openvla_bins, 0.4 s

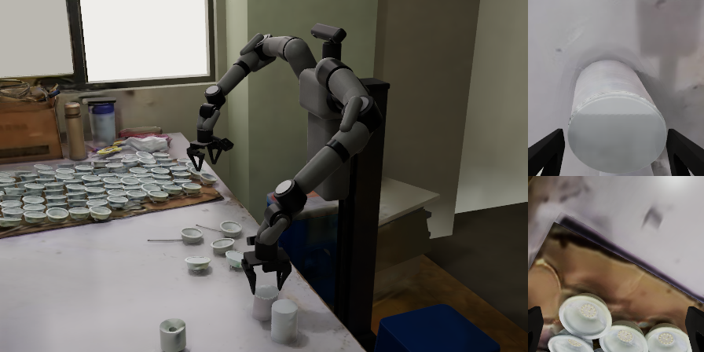R -208 -40 2139, 0 94 34, -53 29 -80, 90. L 6 279 1491, 0 94 34, 95 -10 28, 65. Camera 849, 0 -94 -34

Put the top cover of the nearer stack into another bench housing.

128 128 128 128 128 128 255 127 121 129 128 128 128 208
